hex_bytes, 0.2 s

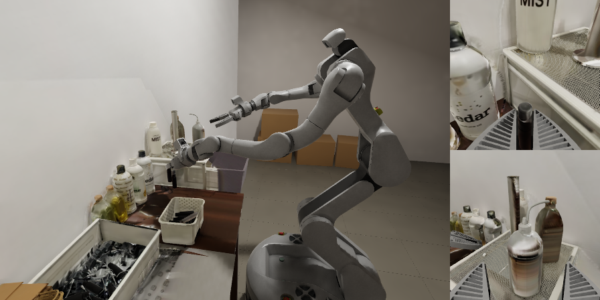R -62 415 1596, -88 34 -33, -34 1 94, 99. L -285 574 1313, -57 53 63, 74 0 67, 18. Camera 708, 0 34 94, 100 0 0

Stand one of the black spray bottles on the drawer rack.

7F57FE8028007FD80A2B186B7F17B5800800800EB7
